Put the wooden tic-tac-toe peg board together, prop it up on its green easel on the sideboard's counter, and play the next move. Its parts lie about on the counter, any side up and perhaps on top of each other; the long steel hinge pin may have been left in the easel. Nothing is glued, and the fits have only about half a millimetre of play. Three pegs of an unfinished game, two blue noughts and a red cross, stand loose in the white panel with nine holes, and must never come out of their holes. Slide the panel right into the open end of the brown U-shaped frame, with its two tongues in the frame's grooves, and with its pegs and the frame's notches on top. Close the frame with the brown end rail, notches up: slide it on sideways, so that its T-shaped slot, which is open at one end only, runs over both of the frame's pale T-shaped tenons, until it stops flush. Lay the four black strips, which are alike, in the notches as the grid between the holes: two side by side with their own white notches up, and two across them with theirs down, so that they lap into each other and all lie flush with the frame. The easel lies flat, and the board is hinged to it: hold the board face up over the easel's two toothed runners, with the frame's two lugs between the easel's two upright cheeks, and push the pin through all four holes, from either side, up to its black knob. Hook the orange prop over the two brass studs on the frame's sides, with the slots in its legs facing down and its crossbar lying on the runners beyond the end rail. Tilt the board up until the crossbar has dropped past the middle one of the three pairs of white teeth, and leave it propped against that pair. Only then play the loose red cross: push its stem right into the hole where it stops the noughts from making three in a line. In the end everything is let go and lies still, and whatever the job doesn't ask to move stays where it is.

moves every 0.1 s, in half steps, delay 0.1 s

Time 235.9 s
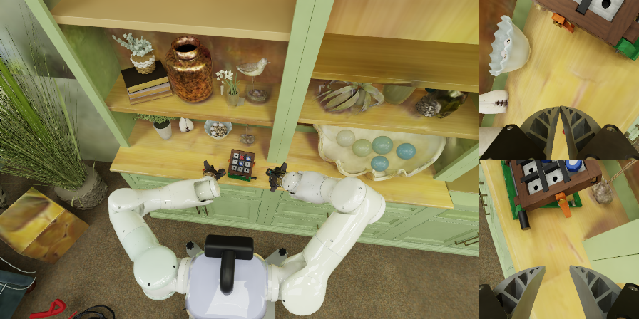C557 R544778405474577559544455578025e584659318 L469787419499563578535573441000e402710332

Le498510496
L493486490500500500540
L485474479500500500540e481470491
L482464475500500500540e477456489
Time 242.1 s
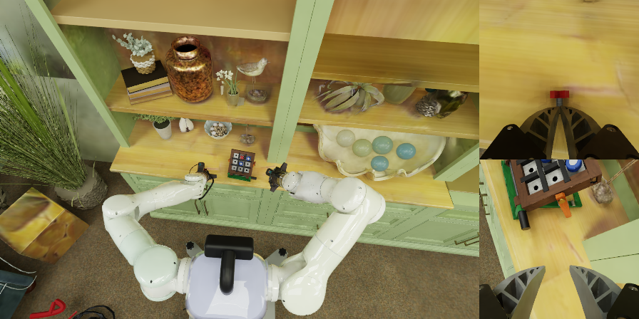C557 R544778405474577559544455578025e584659318 L456801420500575566600500501000e398713327

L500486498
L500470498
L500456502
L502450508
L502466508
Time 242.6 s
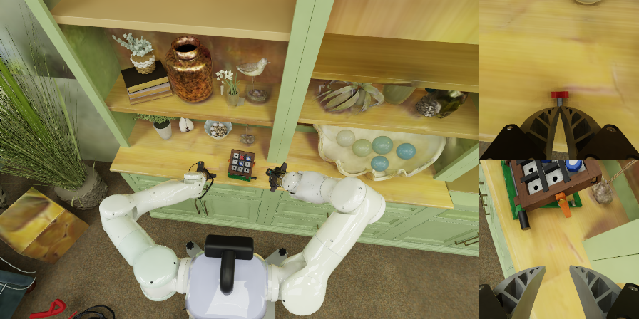C557 R544778405474577559544455578025e584659318 L456796419500576565600500500000e396711326

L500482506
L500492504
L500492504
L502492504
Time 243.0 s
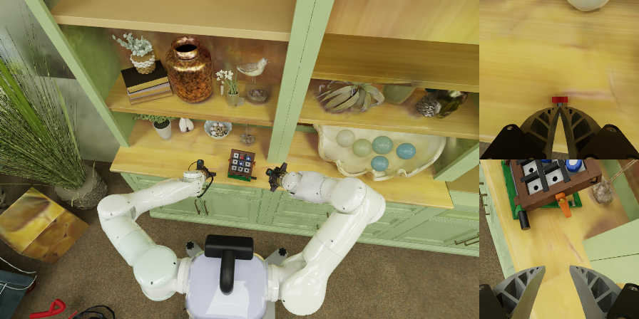C557 R544778405474577559544455578025e584659318 L456794420500575566600500500000e396710326

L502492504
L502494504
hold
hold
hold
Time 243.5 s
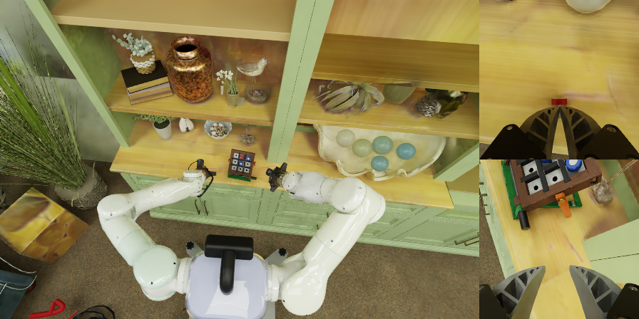C557 R544778405474577559544455578025e584659318 L456794420500575566600500500000e396710326

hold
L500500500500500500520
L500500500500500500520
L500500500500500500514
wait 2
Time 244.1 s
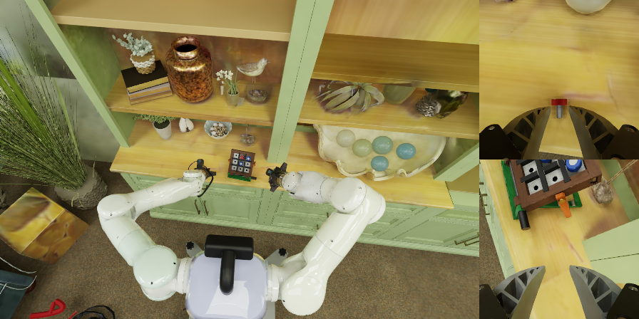C557 R544778405474577559544455578025e584659318 L456793420500575566600500500019e396710326

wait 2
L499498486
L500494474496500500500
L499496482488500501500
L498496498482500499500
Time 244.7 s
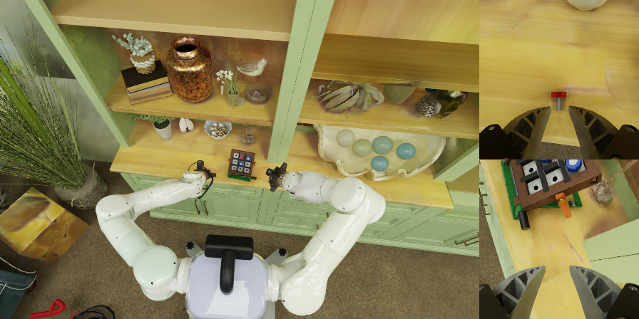C557 R544778405474577559544455578025e584659318 L456793416500578562600500500019e396709326

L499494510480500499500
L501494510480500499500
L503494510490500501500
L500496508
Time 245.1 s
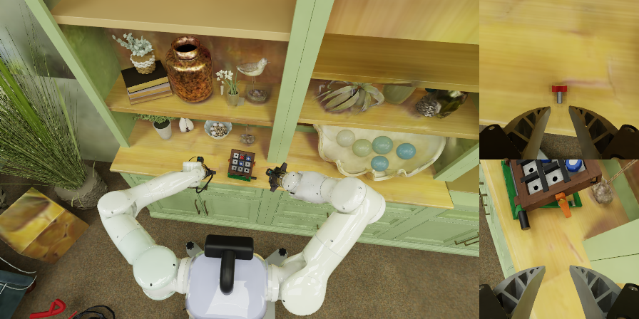C557 R544778405474577559544455578025e584659318 L456792418500585552600500501019e397707328

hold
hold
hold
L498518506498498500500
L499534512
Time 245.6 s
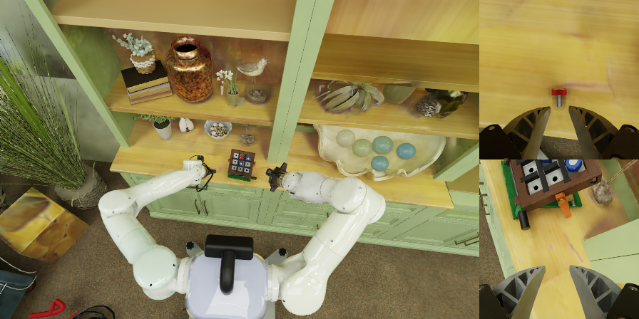C557 R544778405474577559544455578025e584659318 L456793418500585552600500501019e399708329

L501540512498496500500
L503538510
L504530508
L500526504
